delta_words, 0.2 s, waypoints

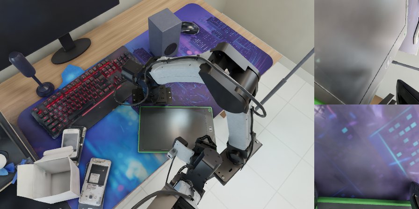R -19 752 380, 0 99 11, 100 -1 8, 98. L 166 751 208, 33 59 74, 25 -81 54, 66. Camera 766, 0 90 44, 100 0 0

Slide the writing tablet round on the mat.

R left 12 up 1 near 17 tipnear 1 ccw 5 open 1 L right 9 up 9 away 8 tipaway 1 tipright 1 open 1
